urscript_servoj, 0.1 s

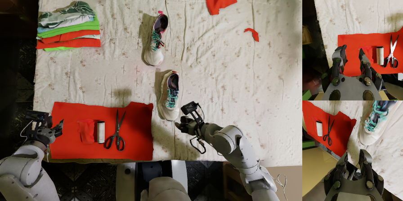R joints -60 -62 53 -114 -38 31 84, 361 -42 182, 17 47 -86, 34 -85 -40, 35. L joints 92 -58 -123 -97 46 -32 -72, 380 523 170, 55 -8 -83, -14 -99 0, 35. Camera 442 191 916, 4 -13 -99, -1 -99 13
servoj([-1.0386, -1.0744, 0.9292, -1.9883, -0.6647, 0.5368, 1.4624]) # right
rq_move(182) # right
servoj([1.6121, -1.0078, -2.1485, -1.6905, 0.8004, -0.5524, -1.2493]) # left
rq_move(180) # left

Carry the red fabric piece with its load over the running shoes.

servoj([-1.0079, -1.0867, 0.7746, -2.0212, -0.6979, 0.6871, 1.3897]) # right
rq_move(184) # right
servoj([1.6317, -0.9409, -2.1346, -1.6124, 0.7807, -0.5512, -1.2368]) # left
rq_move(183) # left
